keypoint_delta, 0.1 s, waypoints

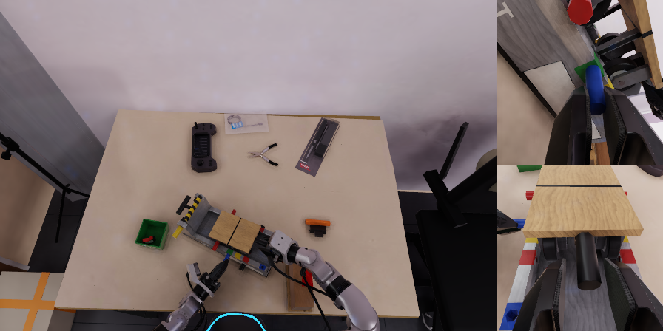R 42 974 259, -77 51 40, 46 -1 89, 30. L -81 1034 216, 62 8 78, 31 -94 -15, 12. Camera 1099, 0 88 48, 100 1 0

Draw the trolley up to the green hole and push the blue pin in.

R530475487476488479519485546 L500500500496510501503489498
